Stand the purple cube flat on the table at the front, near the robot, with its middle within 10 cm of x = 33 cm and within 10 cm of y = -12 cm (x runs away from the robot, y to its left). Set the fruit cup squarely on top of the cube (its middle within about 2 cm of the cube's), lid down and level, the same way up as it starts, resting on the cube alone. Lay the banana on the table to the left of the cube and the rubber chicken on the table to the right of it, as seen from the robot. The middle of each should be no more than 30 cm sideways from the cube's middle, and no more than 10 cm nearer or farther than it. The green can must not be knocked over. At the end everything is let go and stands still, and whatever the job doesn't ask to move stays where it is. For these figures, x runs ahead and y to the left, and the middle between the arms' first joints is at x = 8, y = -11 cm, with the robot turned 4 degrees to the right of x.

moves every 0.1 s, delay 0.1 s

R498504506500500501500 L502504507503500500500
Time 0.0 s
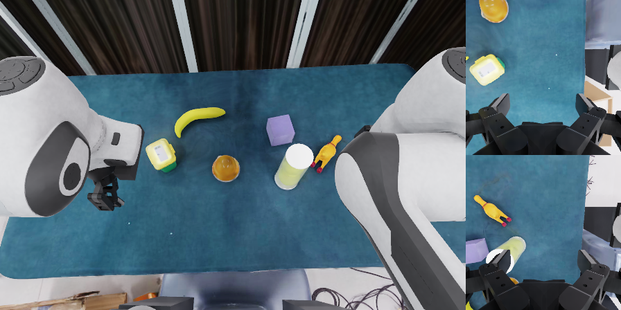C567 R560641297502600499504499400085e560556180 L438645296501600495497495400085e434556182

R496507512501500502500 L504509514505500501500
R493513520501496502500 L507516522505499501500
R490519526500492502500 L509523527
R487524530498486502500 L512528530500497501500
R485526532497482502500 L513531534498496500500
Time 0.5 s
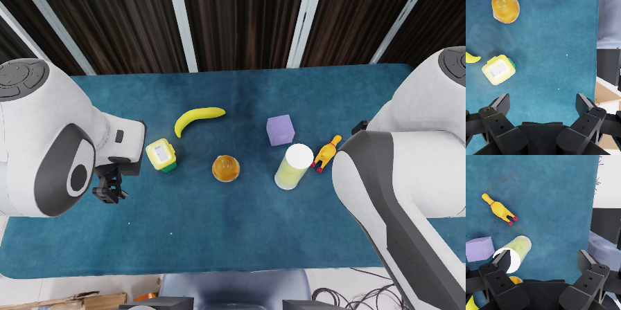C567 R559644302502600503509503400085e561554184 L439648303500600503497503400085e435554186

R485525534496478502500 L514532537497495500500
R486524535497476502500 L515530539497495500500
R488523535497475502500 L516529540497495499500
R489522535497475501500 L517528540497495499500
R489521535497475501500 L517528540497494499500
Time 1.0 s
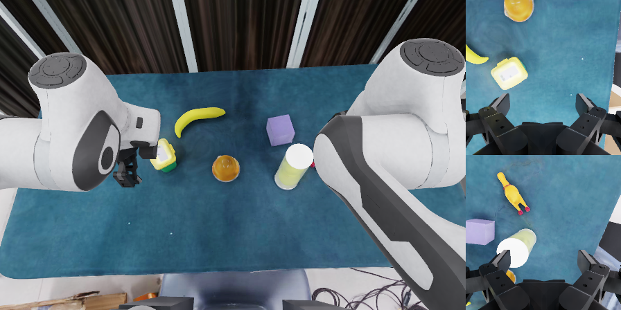C567 R555651313500600502538502407085e562550198 L442657314499600502501502400085e436550202

R489521535498475500500 L517529539498494499500
R489522535498475500500 L517529539498494499500
R490522535498475500500 L517530539498494499500
R490523535498474500500 L516529539498494499500
R491523535498474500500 L516529540498494499500
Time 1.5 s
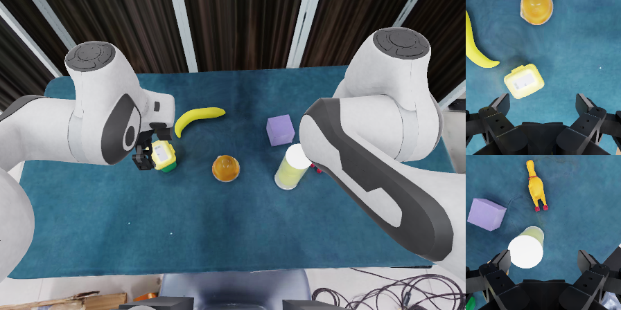C567 R551657324500600501565501424085e561548213 L446665327499600501506501400085e437549220

R490524534498475500500 L516529540498494499500
R490525534498475500500 L515530540498494500500
R489526533498475500500 L515530540499494500500
R488527533499475500500 L515530540499495500500
R487527532499475500500 L514530540499495500500
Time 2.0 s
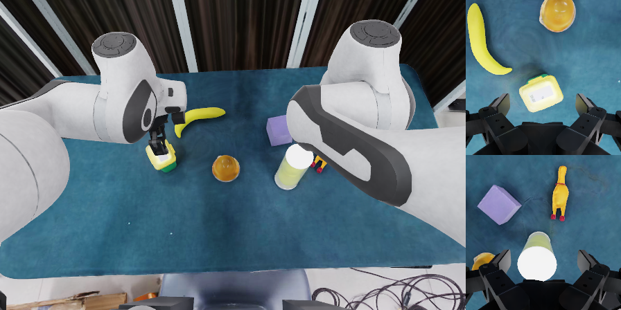C567 R547664334500600501586500448085e559549227 L450673339501600501512501401085e438551236

R487528532499475500500 L513530540499495501500
R487528531498475500500 L513530540499495501500
R486528531498475501500 L513530540499495501500
R486529530498475501500 L513531540499495502500
R484530530499475501500 L513531541500495502500
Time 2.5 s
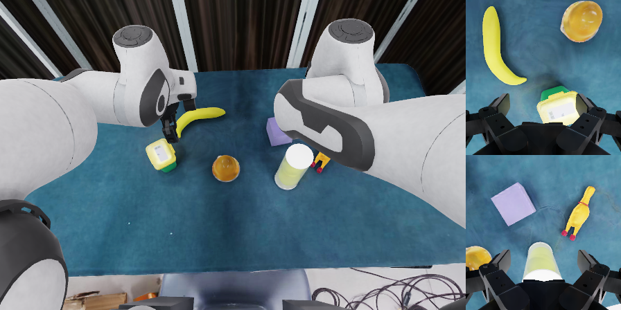C567 R544672344501600501598499478085e557553239 L454681351502600500518499402085e439556251

R483531529499475501500 L513531541500495502500
R482531528499475501500 L512531541500495502500
R482532527499478501500 L511531541500496502500
R483533528499481501500 L510531541500496502500
R484534527499483501500 L510531541500497502500
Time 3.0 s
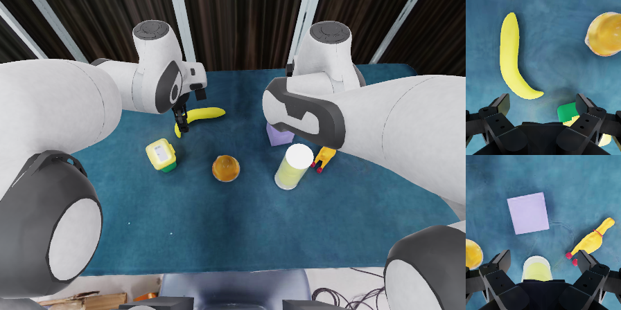C567 R539681352501600501600498508085e554557251 L458689363502600500522499403085e440564264

R485533526499486501500 L509530539500497502500
R488527521499490501500 L507525531500498502500
R490523518499494501500 L505523526499498502500
R492520516499496501500 L504520522499498503500
R493518514 L503517519499499503500
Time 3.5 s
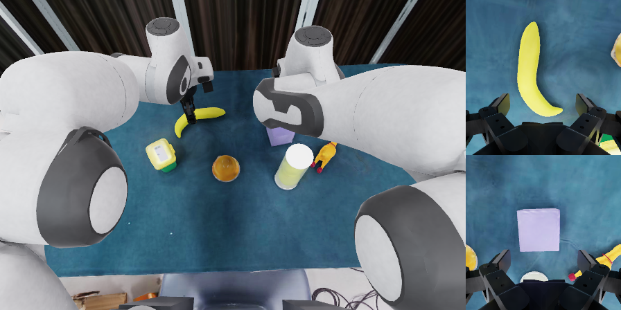C567 R535689358501600500598499520085e552563259 L461696373502600500524500403085e442572273

R494516512 L502516517499499503500
R495515510 L502514513499499503500
R496514508 L501514510499499503500
R496515507 L500514508499499503500
R497515506 L500515507499499503500
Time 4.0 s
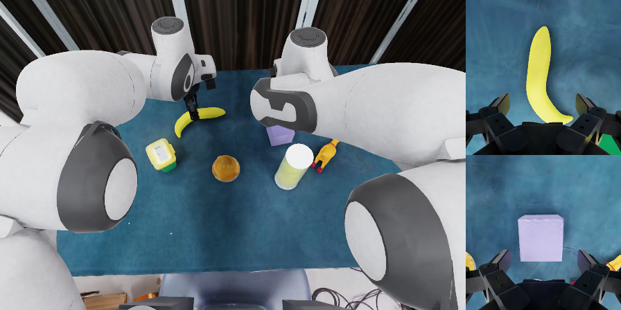C567 R534692360501600500598499521085e551565263 L462699377502600501524500403085e442576277

R497516506 L499516507499499503500
R497514506 L499514506499499503500
R497512505 L499512506499499503500
R497509505 L499510505
R497507504 L499508504
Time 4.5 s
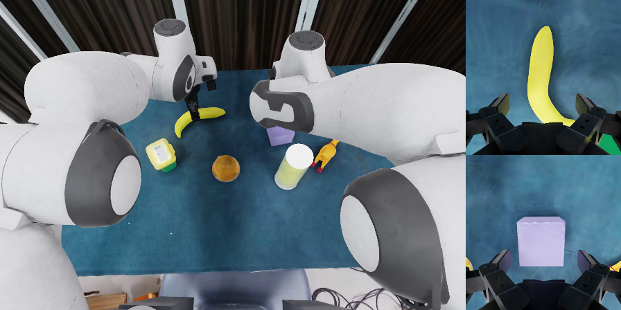C567 R534695361501600500598499521085e551566264 L462702378502600500524500403085e443577278

R497506504 L499507504
R498507504 L499507503
R498507503 L499507503
R498507503 L499507503
R498507503 L498507503
R498507503 L498507503
R498507503 L498507502
R498506503 L499507502
R499505503 L499507502
R499503502 L499507502
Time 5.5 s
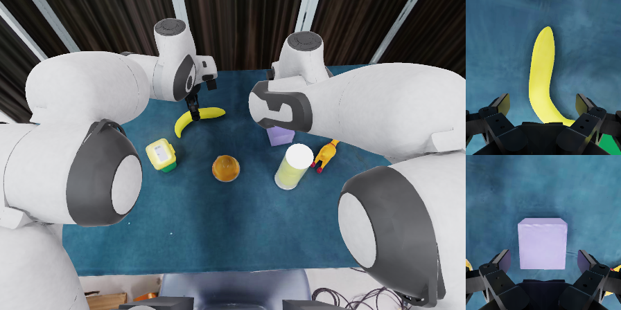C567 R533696361501600500598499522085e551567265 L463702378502600501524500403085e443578278

L498507502
L498507502
L499507502
R500498499 L499506502
R500498499 L499505502
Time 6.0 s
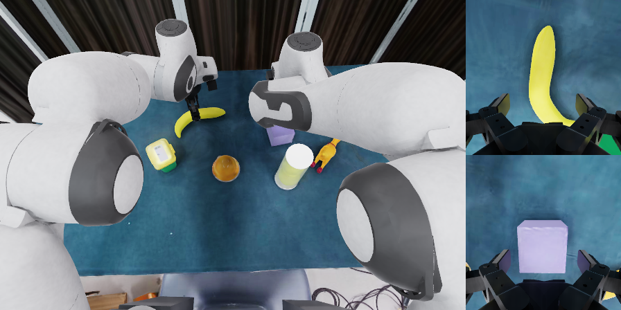C567 R533697362501600500598499522085e551568266 L462702378501600500524500403085e443578279

R500498499 L499504502
R500498499 L499504502
R500498499 L500504502
R500498498 L500503501
R500499498 L500502501
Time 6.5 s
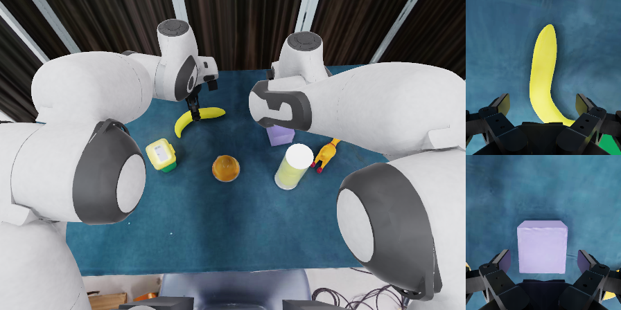C567 R533697362501600500598499522085e551568266 L462703379500600500525500403085e443579279

R500499498
R500499498
R500499498
R500499498 L499499499
R500499498
R499505499 L499504500500500499495
R498511501 L498510502500500499495
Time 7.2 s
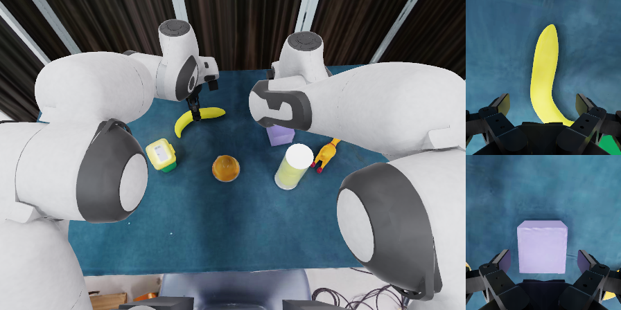C567 R533697362500600500598500522085e551568266 L462704379500600500525500403085e444580280

R498517502 L498516504500500499489
R498523503 L498521507500500499494
R498527504 L499523507501500499490
R499527504 L500523507
R499524504 L500520506
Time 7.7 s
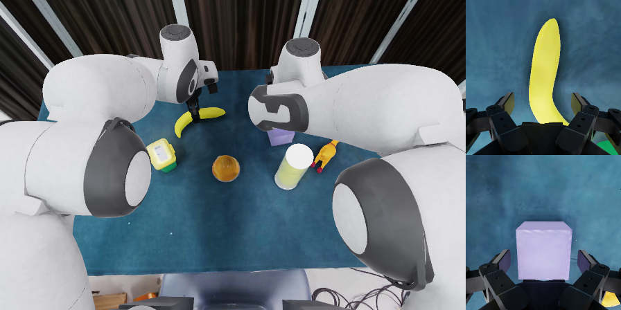C567 R533703362500600500598500522085e550570269 L461710379499600498526498403070e444583282

R499520504 L501516505
R499516504 L501512505
R499513503 L500509504
R500510503 L500506504
R500508504 L500505504
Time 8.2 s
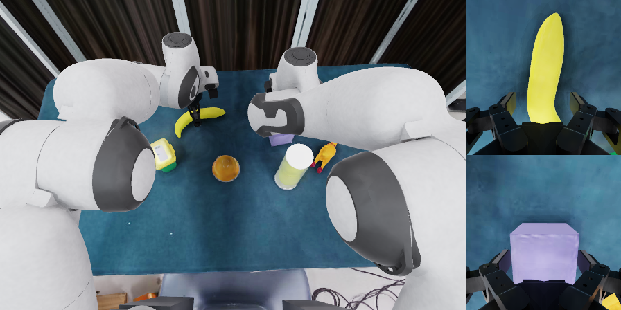C567 R533708362500600500598500522085e550573271 L461715379499600498526498403070e444586284

R500506504500501500460 L500503505502501499460
R499504504500501500460 L501502505502501499460
R499504504500501500460 L501502505502501499460
R499504504500501500460 L501502504502501499460
R499504503500501500460 L500502504502501499462
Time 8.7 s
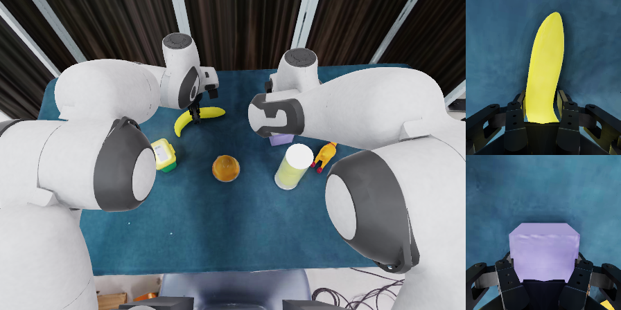C567 R533708362500600500598500522060e550573272 L461715380499600498526498403037e444586284

R499504503500501500460 L500503503502501499463
R499504503500501500460 L500502503502501499464
R499504503 L500502503502501499464
R499504503 L500502503
R499504503 L500502503
R499504502 L500502503
R499503502 L500502502
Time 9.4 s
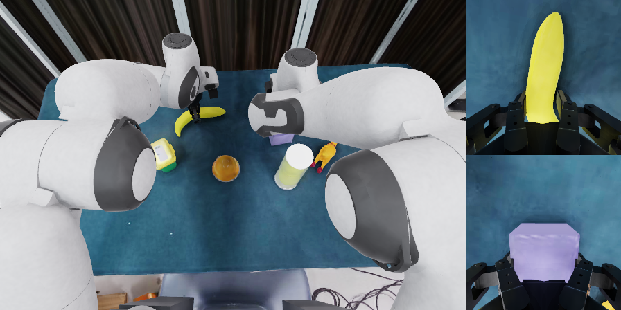C567 R533709362500600500598500521060e550573272 L461715380500600499526499403036e444586284

R499496500 L500495500
R500490498 L499487498
R491477491 L488470496500502500490
R482466483 L477453494500504500490
R471455472 L466438483500509500490
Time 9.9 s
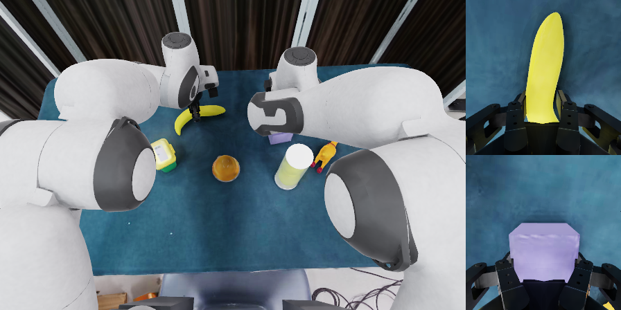C567 R531707363499600500598501521060e549572270 L460712382499600501525501403036e443584282

R465447463 L459429469499513499490
R475457464 L468444466498510499490
R482463464 L476454459497510499490
R488470465 L486464456497510499490
R496479471 L495477463497509499490
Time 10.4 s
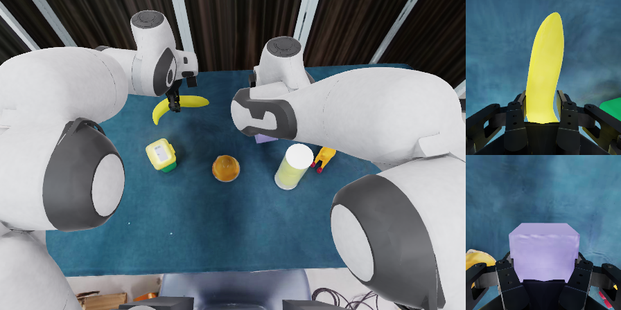C567 R519694357498600501598502521060e548566263 L448694377499600502513502401036e439573274

R500485476 L498485470497506499490
R503489481 L500490478498503499490
R505492484 L500493483498502499490
R505492485 L500493486
R505492485 L500493487
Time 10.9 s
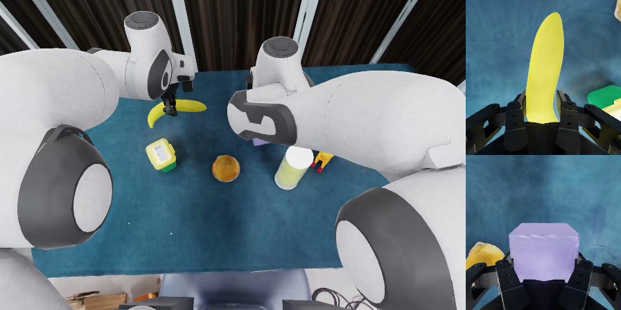C567 R518692354498600500598502521060e548564260 L448692373499600501510501400036e438569270

R505492486 L500492488
R505492486 L500492488
R505492486 L500492488
R505492486 L500492488
R505492486 L500492488
R504492487 L499492488
R504493490 L498493490
R503495495 L499496494
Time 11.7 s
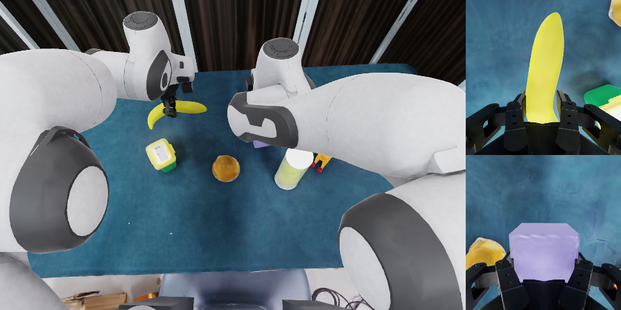C567 R518691351498600499598502520060e548563259 L448690371500600500508500400036e437568269

R504498498 L499498496
R504500500 L500500498
R504501501
R503500501
R503500501
R503500501
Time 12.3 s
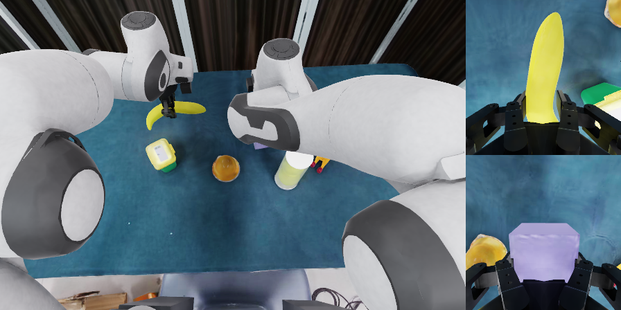C567 R518690350499600499598501520060e548562257 L448690370500600500508500400036e437567268

R502500501
R502500501
R502500501
R502500501
R502500501
R497497497 L499496494
R492494494 L497491488
R485491488 L495487478500502499490
R480488483 L494484469500503499490
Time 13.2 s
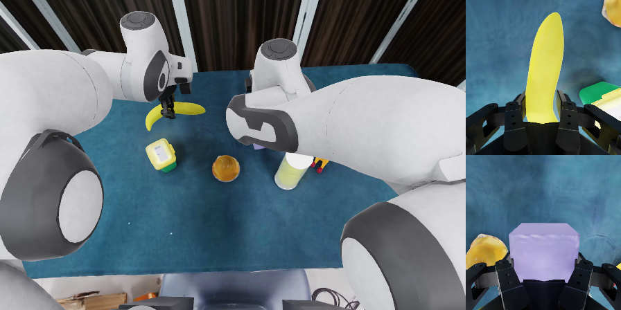C567 R516690350500600499598500520060e548561256 L447689368499600499507500400036e437565266

R478487478 L494484462500504499490
R477487475 L494486458500505499490
R478489472 L496489457501506499490
R479490471 L497493457501507499490
R482492469 L498496458502507498490
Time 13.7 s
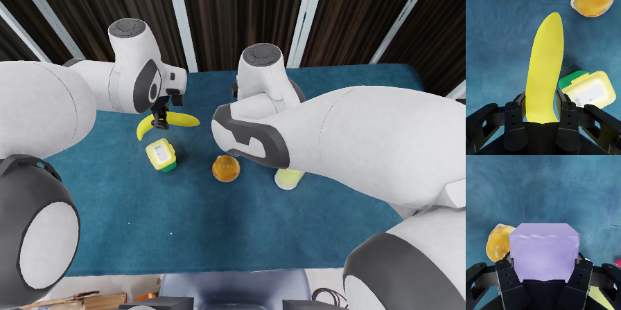C567 R508686341500600499598500520060e547558250 L444684354498600497499497400036e436559256

R484493468 L499498459503507498490
R487495466 L499498460503507498490
R489496466 L500498460503507498490
R492499465 L500497461503507498490
R493501466 L501497461503507498490
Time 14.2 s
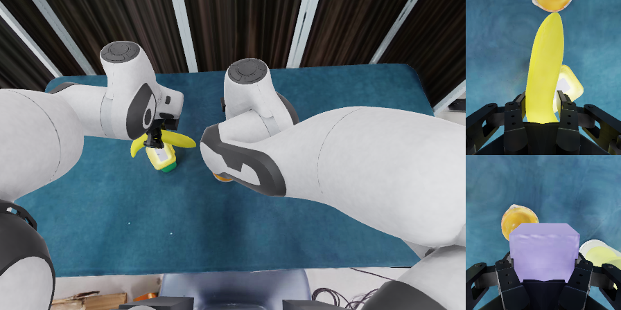C567 R503684329501600498598500520060e547555243 L443684339498600497488497401036e436554245

R494504466 L500497461503507498490
R494505466 L500497461503507498490
R495507466 L500497462503506498490
R495508467 L500498462503506498490
R495509467 L501500463503507498490
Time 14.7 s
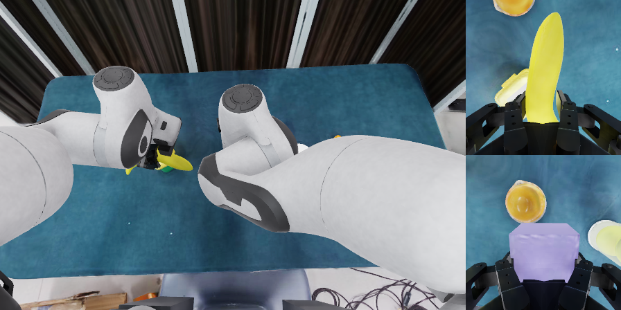C567 R501687316501600498598499521060e548553237 L443684324498600497478496403036e437550233

R495510468 L501503463503507497490
R495512468 L501508465504507497490
R495513469 L501513467504507498490
R494514470 L501519471504507498490
R494514470 L502522474503507498490
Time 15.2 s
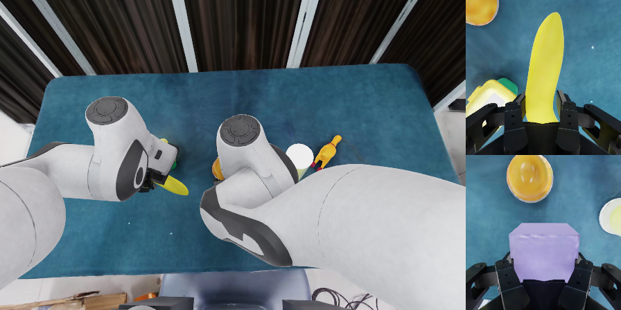C567 R501692304502600498598499521060e548552233 L442689310498600497467497405036e437549225

R493515471 L503526478503507498490
R493515471 L503528481503506498490
R493516473 L504532484502505498490
R493516474 L504536487502504498490
R494511483 L505529494501503498490
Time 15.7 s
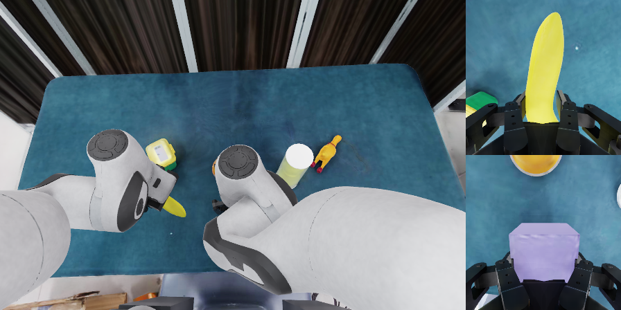C567 R500699292501600499598499521060e547551232 L441698301498600499459499409036e437549226

R494510487 L505530497
R493510490 L504528499501502499490
R493509493 L504523502
R493510493 L503523501
R493511494 L502522502
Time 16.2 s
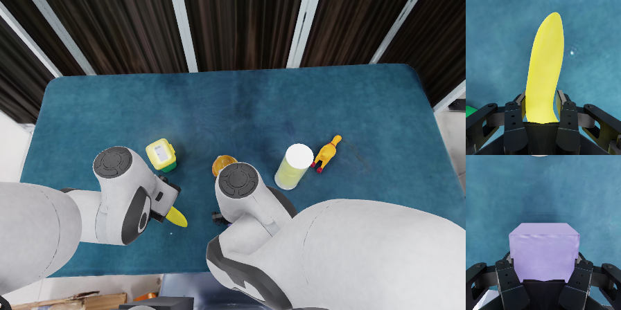C567 R500702287501600499598499520060e546551232 L441705297499600499457499410036e437550233

R493511496 L502519503
R492512497 L501518503
R492513498 L501517504
R492513499 L501516504
R492513500 L501516505501497499490
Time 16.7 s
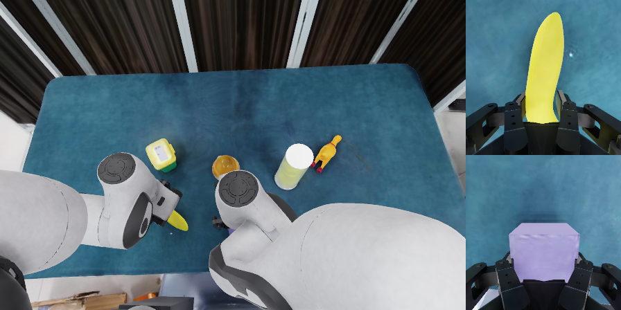C567 R500703285501600500598499520060e546552232 L441709296499600499455499411036e437551238

R492514502 L501516505501497499490
R492513502 L501515506501497499490
R492513503 L501514507501497499490
R493511503 L501512507501497500490
R493510504 L500510508501497500490
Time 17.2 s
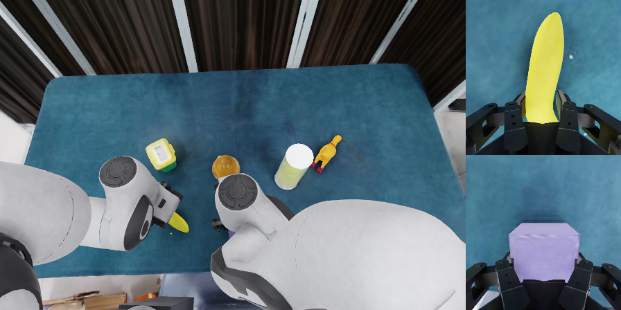C567 R500705284501600500598499520060e545552234 L442712295500600499455499411036e436552241

R493508504 L501509509501497500490
R493507505 L502508509
R493507505 L503508509
R493507505 L503508509
R493507505 L503508509
R493507505 L503508509
R493507505 L503508509
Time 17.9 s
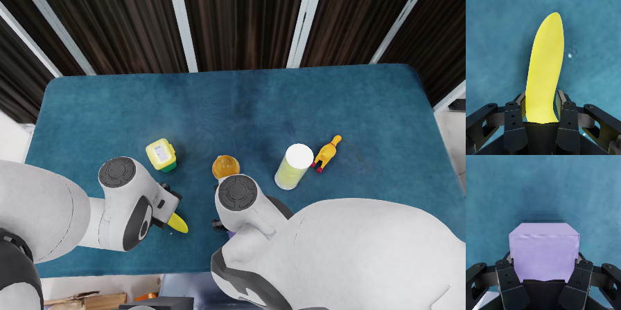C567 R499706284501600500598499521060e544553235 L441712296500600499456499410036e436553243

R494507504 L503507508
R495505504 L503506506
R496503504 L502504504
R497501504 L501501503
R498500504
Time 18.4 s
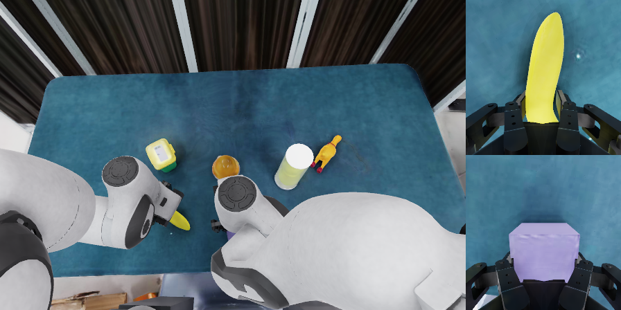C567 R498708285500600500598500521060e543553237 L442714297500600499457499410036e436554246

R498499504 L500499502
R499499503
R499500502
hold
hold
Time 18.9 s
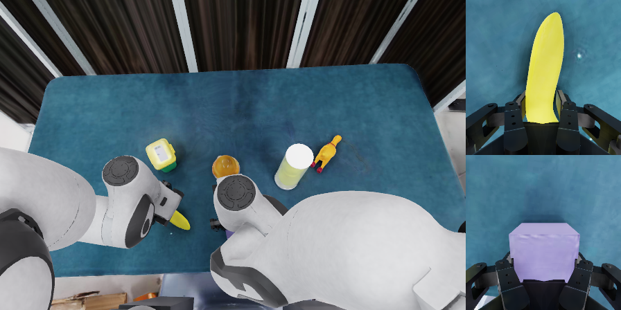C567 R498708285500600500598500521060e543553237 L442714298500600499457499410036e436554246

hold
hold
hold
hold
hold
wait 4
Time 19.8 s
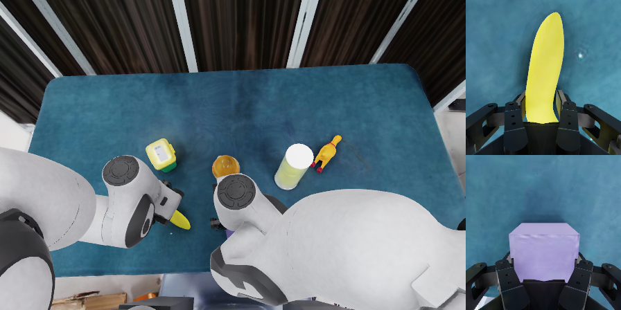C567 R498708286500600500598500521060e543554237 L442714298500600499457499410036e436554246

R500499500500500500525 L500499499500500500534
R501499500500500500525 L500499499500500500534
R501499500500500500525 L500499499500500500534
R501499500500500500518 L500499499500500500527
R500499500500500500506 L500499499500500500514
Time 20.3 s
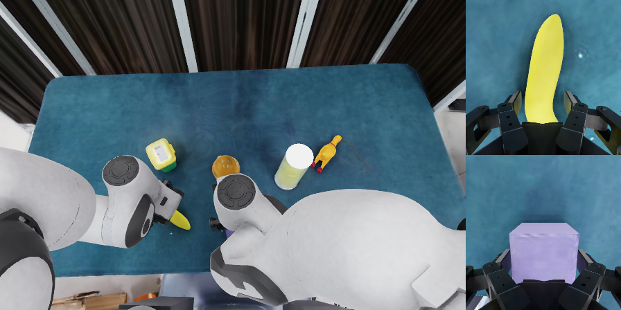C567 R498708286500600500598500521085e543554237 L442714298500600499457499410069e436554246

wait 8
R502496500 L500497499
R503493500 L500496499
R503487500 L500493499
R503482500 L500491499
R503474499 L500489499
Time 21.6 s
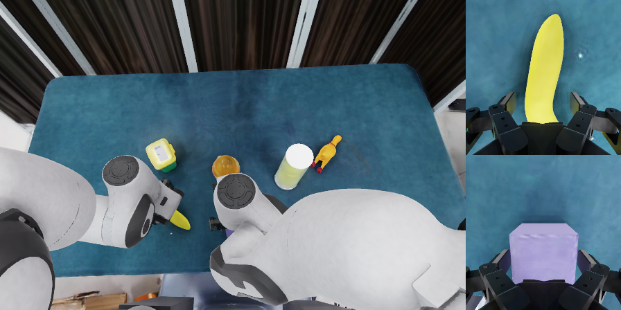C567 R498707286500600500598500520085e544553236 L442714298500600500457500410070e436554246

R504468499 L500487499
R512464501 L499485497
R520462503 L499483497
R528463504501502501500 L498481496500500500515
R533464505501504501500 L498480496500500500515
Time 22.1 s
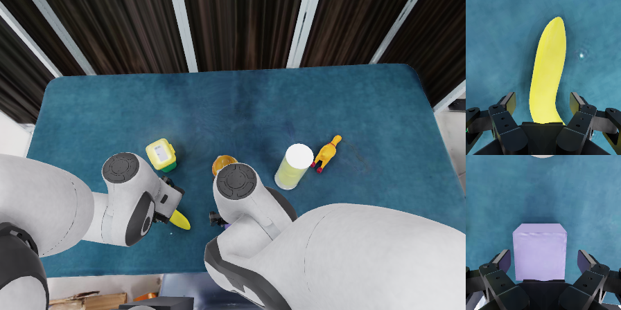C567 R500697289501600500598499520085e548550228 L442711299500600500458500409071e437553242

R536466504500506501500 L500479497500501500514
R537468504500507501500 L502478498
R535469504500508502500 L506478500
R534469504500508502500 L509479502
R534469506500509502500 L514481505499503499500
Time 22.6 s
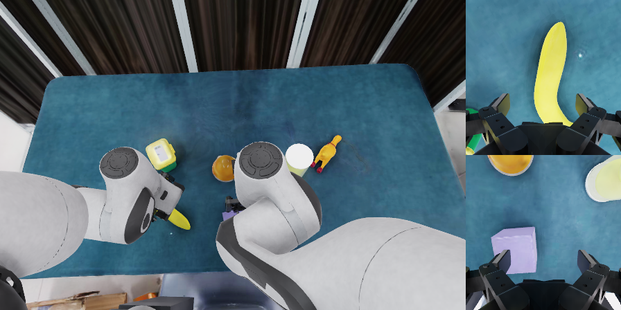C567 R512687294502600500599498511085e555549217 L443705300499600501458500409085e437551235

R535468508500510503500 L518482509499503499500
R535467511500511503500 L521484512499504499500
R535467513500511503500 L523485513499504499500
R534467516500511503500 L524487514498503499500
R533468518500511502500 L524488513498502499500
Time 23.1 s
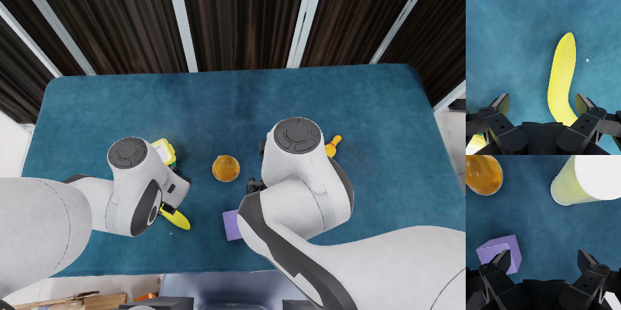C567 R525677300502600500600498495085e559548210 L450700304499600501453501412085e439550232

R532470520500511502500 L525490514498502499500
R532472522500510501500 L525492514
R532474524500510501500 L526494514498502499500
R533476526500510501500 L526497514
R533480528500511500500 L526499515498502499500
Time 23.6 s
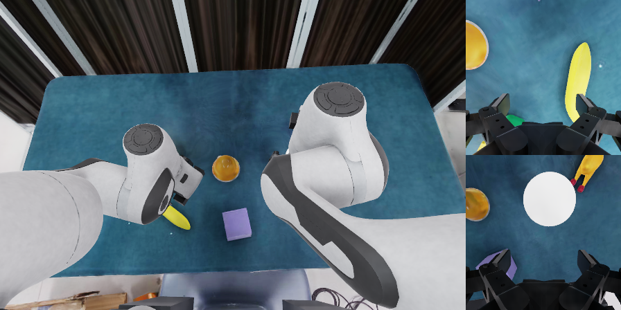C567 R537667310500600500598500480085e561548208 L457696309499600502450501413085e440550232

R533484530500511500500 L526502516497502499500
R532491532499512500500 L526504517497502499500
R531496534498512500500 L526505517497502499500
R531504536498512500500 L526506518497502499500
R531509538497512500500 L526506517497502500500
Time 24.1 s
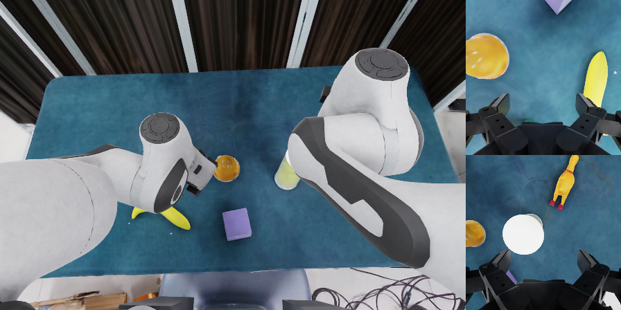C567 R549662322500600502594501466085e561548214 L466695315500600503448502415085e441551235

R530516538497512500500 L526506518497503500500
R529520538498512499500 L525506518497503500500
R527527536499512499500 L525506518497503500500
R526531534499512499500 L525506518497503501500
R524536530500512500500 L525506518497503501500
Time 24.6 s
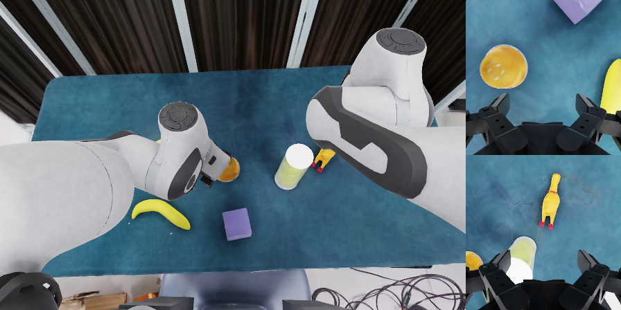C567 R560668334500600500587500451085e561550228 L474695320500600502445502417085e443552241

R522539528500512500500 L525506518497503501500
R519542525500510500500 L525506519497502500500
R516543522500509500500 L524506519497502500500
R513545519500508501500 L524507519497501500500
R510544516500508501500 L523507518
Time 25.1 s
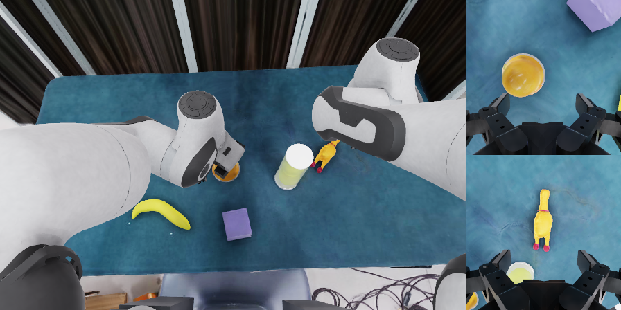C567 R569683341501600499581498441085e561554243 L482695326501600502443502418085e445555246

R506533513501506502500 L518507514
R503529510501505502500 L515508512
R501524509501503502500 L512508510
R500521508501503502500 L510507509
R500519507502502502500 L509506508
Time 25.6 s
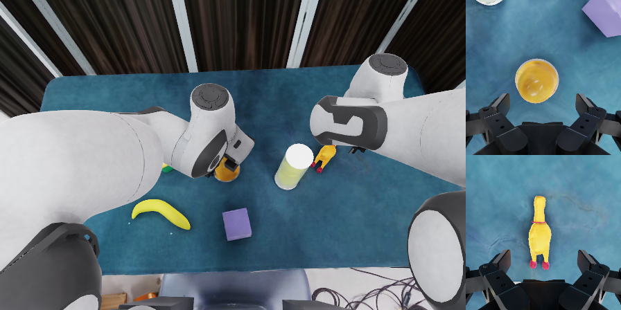C567 R571695343502600498579497438085e561558253 L487696329501600501443502418085e446557250

R499514507502502502500 L508506506
R499512506502502502500 L506507505
R498510505 L504508504
R498510505 L503508503
R497510505 L503509504
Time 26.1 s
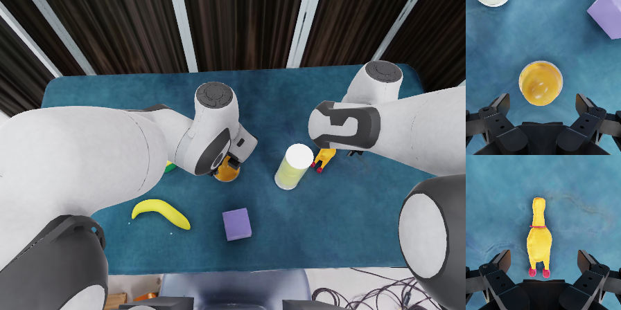C567 R572700344502600499578498437085e562560257 L488696330501600501443501418085e447557252

R497511505 L503509504
R497510505 L503509504
R497507505 L503508505
R497504505 L503506505
R497502505 L503505505
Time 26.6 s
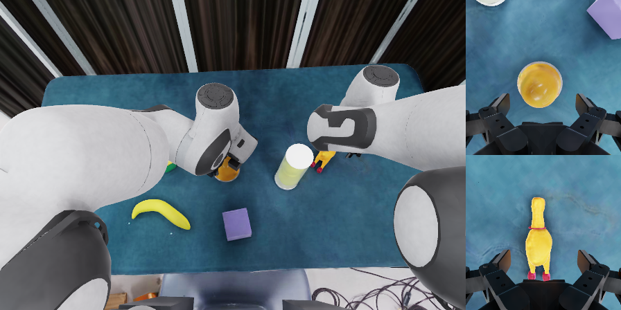C567 R572703343502600499578498437085e562562259 L488698330501600500443501418085e447558253

R497501505 L503505505
R497501504 L503505505
R498501503 L503505504
R498501501 L503505504
L503505504
